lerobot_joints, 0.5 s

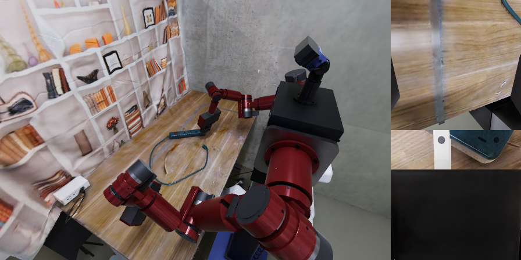R joints 155 -89 37 68 -144 105 70, 453 -251 104, 25 -10 -96, -40 -91 -1, 53. L joints -124 -96 85 -110 -29 137 -21, 409 370 171, 5 -45 -89, -2 -89 45, 64. Camera 94 628 831, 35 -71 -62, -90 -44 0
{"right_j1.pos": 155.4, "right_j2.pos": -88.5, "right_j3.pos": 37.0, "right_j4.pos": 68.0, "right_j5.pos": -144.0, "right_j6.pos": 104.9, "right_j7.pos": 70.3, "right_grip.pos": 67, "left_j1.pos": -123.5, "left_j2.pos": -96.2, "left_j3.pos": 84.7, "left_j4.pos": -110.3, "left_j5.pos": -28.9, "left_j6.pos": 137.2, "left_j7.pos": -20.9, "left_grip.pos": 81}

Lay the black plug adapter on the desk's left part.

{"right_j1.pos": 154.6, "right_j2.pos": -89.0, "right_j3.pos": 36.2, "right_j4.pos": 71.6, "right_j5.pos": -144.4, "right_j6.pos": 102.6, "right_j7.pos": 68.3, "right_grip.pos": 15, "left_j1.pos": -124.6, "left_j2.pos": -97.5, "left_j3.pos": 85.6, "left_j4.pos": -108.7, "left_j5.pos": -29.0, "left_j6.pos": 137.1, "left_j7.pos": -21.8, "left_grip.pos": 71}
